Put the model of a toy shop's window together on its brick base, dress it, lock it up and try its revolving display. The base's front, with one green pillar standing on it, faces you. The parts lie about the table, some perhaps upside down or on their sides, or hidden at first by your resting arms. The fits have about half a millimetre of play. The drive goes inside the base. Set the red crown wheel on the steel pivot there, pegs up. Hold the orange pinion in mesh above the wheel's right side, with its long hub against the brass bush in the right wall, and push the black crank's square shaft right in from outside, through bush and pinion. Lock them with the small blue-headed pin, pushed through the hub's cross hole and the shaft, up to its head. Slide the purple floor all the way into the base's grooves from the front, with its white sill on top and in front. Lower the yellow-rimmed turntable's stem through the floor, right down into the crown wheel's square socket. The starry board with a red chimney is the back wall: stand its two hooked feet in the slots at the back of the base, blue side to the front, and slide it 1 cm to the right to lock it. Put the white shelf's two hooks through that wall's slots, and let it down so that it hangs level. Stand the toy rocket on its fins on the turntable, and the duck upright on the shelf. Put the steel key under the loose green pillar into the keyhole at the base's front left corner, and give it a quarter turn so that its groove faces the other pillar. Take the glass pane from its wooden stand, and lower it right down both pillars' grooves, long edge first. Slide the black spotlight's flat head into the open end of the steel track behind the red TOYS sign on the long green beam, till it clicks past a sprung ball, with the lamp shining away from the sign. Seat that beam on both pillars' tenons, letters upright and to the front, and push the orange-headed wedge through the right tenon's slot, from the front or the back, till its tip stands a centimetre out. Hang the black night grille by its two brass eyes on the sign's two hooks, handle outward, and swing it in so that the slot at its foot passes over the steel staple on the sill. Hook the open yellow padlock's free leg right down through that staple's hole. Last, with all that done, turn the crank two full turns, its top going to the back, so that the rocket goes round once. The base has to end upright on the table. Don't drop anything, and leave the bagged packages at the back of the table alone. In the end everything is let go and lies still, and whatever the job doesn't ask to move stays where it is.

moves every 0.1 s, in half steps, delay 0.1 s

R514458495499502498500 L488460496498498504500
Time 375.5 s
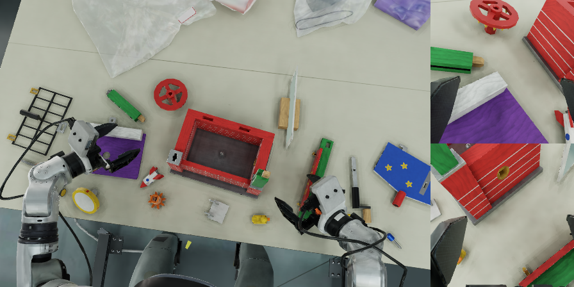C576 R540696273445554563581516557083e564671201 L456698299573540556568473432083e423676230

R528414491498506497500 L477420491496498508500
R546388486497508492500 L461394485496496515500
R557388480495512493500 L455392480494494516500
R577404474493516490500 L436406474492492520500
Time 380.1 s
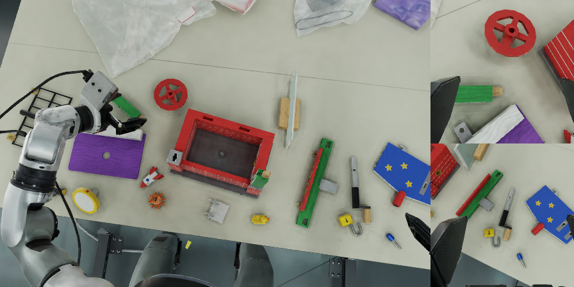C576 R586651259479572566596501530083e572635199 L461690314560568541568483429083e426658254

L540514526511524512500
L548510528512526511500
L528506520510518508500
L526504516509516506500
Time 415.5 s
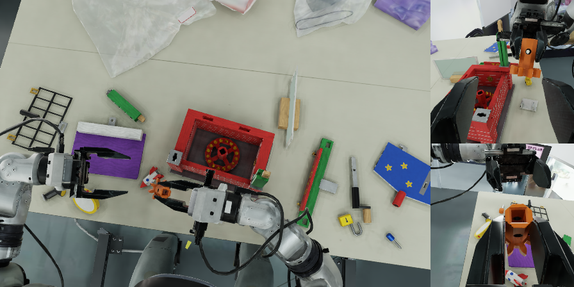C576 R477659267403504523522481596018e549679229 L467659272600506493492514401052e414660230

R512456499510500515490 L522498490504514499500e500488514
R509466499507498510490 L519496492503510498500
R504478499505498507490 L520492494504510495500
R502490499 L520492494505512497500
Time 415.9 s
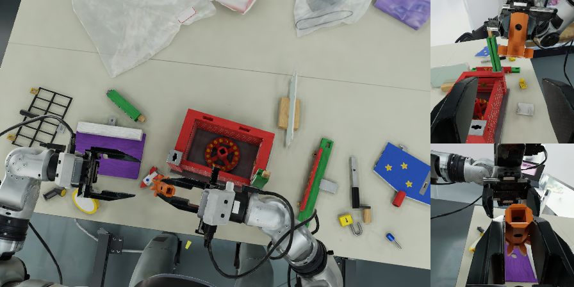C576 R478653267403497523523478595018e550679229 L470660271599507487486515402052e414659233

L520492494505512497500
L519496492503512498500
L517496493503512498500
L519498492504512499500e503494515
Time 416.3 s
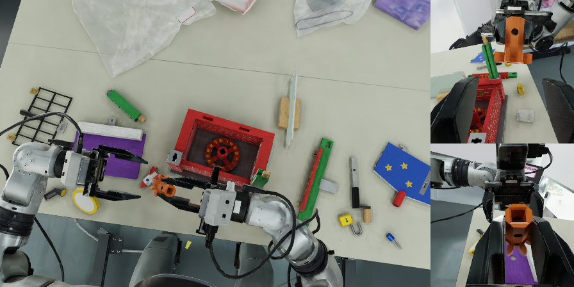C576 R479652267403496522523478595018e550679229 L473658270598505481480518404052e415660235

L514500495503508501500e501490512
L508498497
L504494499
L503494501
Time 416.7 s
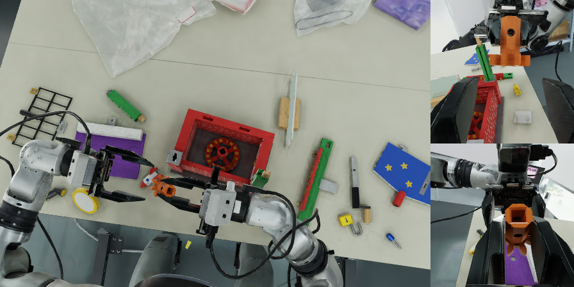C576 R479652267403496522523477595018e550679229 L474659269597507477476519405052e415659237

L502494499
L502494499
L500494500
hold
hold
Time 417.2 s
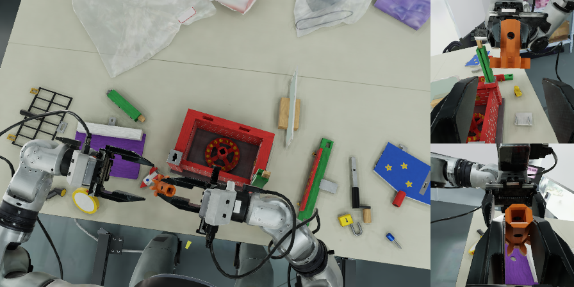C576 R479652267403496522523478595018e550679229 L474658269597506477476519405052e415659237

hold
hold
L512498497
L524496493502498499500
L529496490
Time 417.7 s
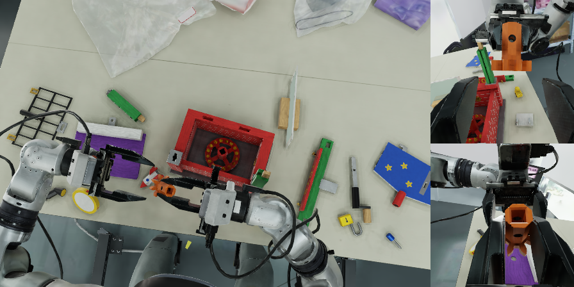C576 R479652267403496522523478595018e550679229 L475657269597505477477520405052e415659237

L522500493
L517506493
L517510496
L517508496
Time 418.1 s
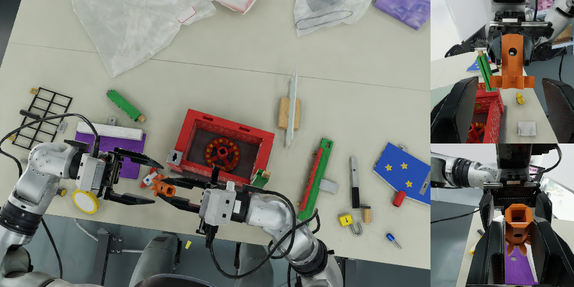C576 R479652267403496522523478595018e550679229 L479656268597504478477521405052e415659237

L517510496
L517510496
L514510495
L511508498
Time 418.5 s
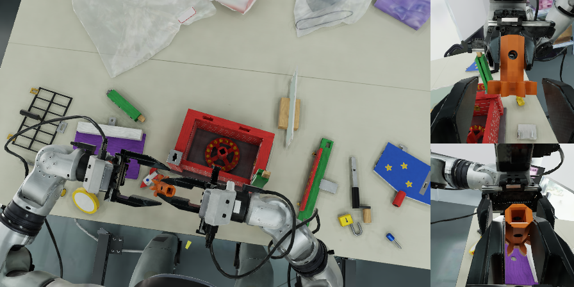C576 R479652267403496522523478595018e550679229 L482657267597505478477521405052e416659238

L506506498
L503506501501500502460
L502504499501500502460
L502506499500500500462
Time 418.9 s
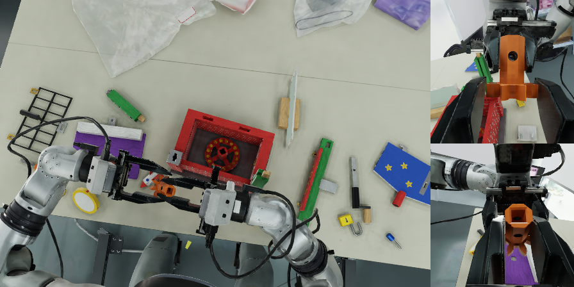C576 R479652267403496522523478595018e550679229 L482657267597505478477521405036e416659238

L500504500500500500465
L500504500500500500465e497494499
L500502500501500502465
hold
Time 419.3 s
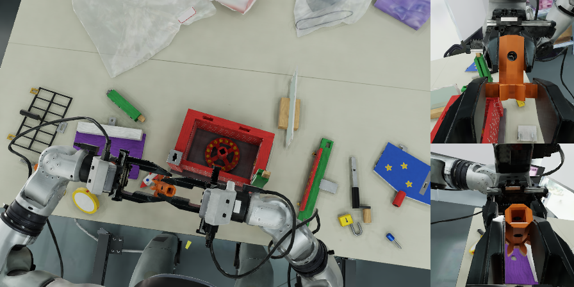C576 R479652267403496522523478595018e550679229 L483657267597505478477521405036e416659238

hold
hold
hold
R500498500500500500514
R500498500500500500514
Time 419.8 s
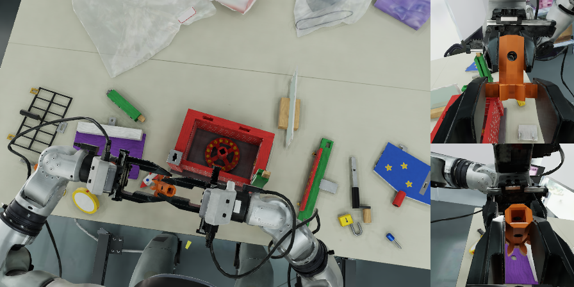C576 R479652267403496522523478595019e550679229 L483658267597505478477521405036e416659238

R500500500500500500512
hold
hold
hold
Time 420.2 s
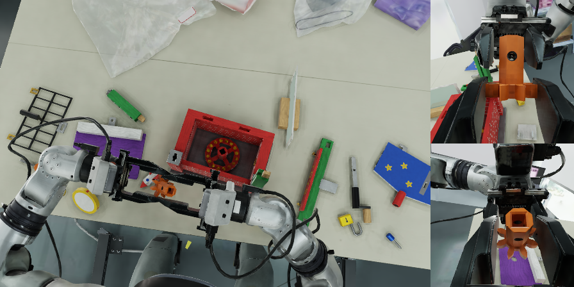C576 R479652267403496522522478595030e550679229 L483658267597505478477521405036e416658238

hold
R518504498
R528504495
R534500493
R522494493
R519496492
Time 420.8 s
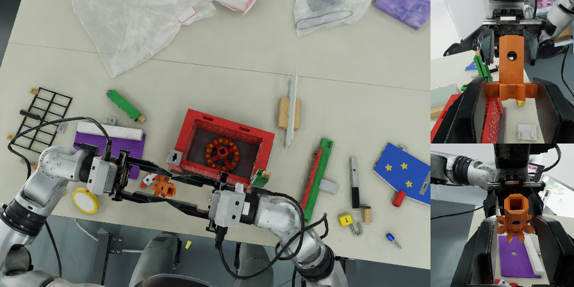C576 R483653266403496523523479595030e552679226 L483658267597505478477521405036e416658238

R517498493
R520498494
R518498495
R518498495
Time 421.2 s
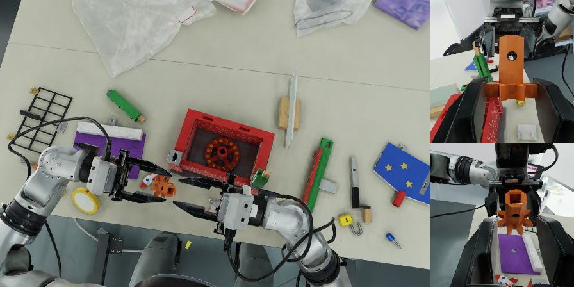C576 R486653265403496523523478595030e554679224 L483658267597505478477521405036e416658238

R518498495
R514498495
R508498497
R503498498
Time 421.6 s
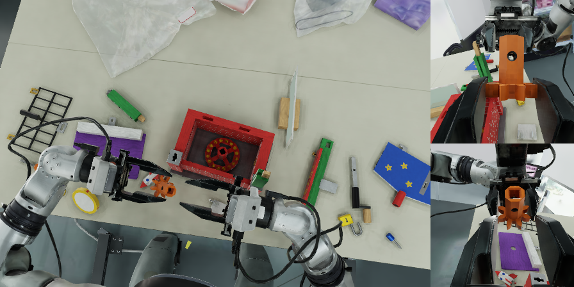C576 R488653265403496522523478595030e555678222 L483658267597505478477521405036e416658238

hold
hold
R514498500491512497500
R526496502481526494500
R543496502474534491500
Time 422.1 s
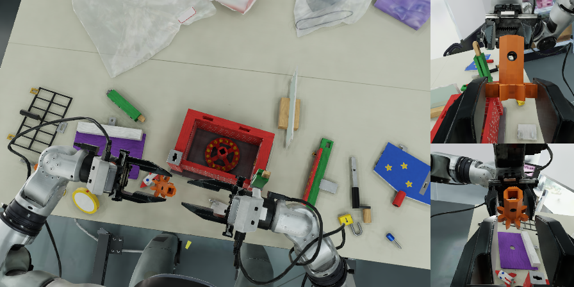C576 R490652265404498529529482594030e557677221 L483658267597505478477521405036e416658238

R554498502473536489500
R570502503473536489500
R580502501473536489500
R586504502474536491500e543456446
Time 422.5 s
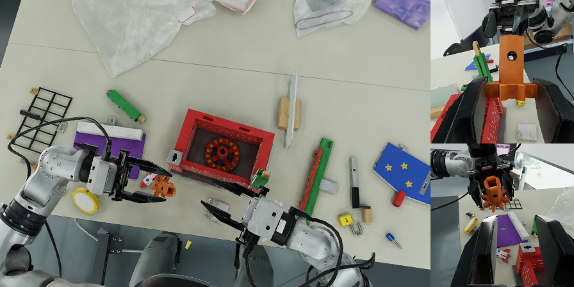C576 R501652265413510548548493588030e562673216 L483658267597505478477521405036e416658238

R588504501476534493505e538456442
R568502504482524495500
R569500506484524499500
R578506505482526495500
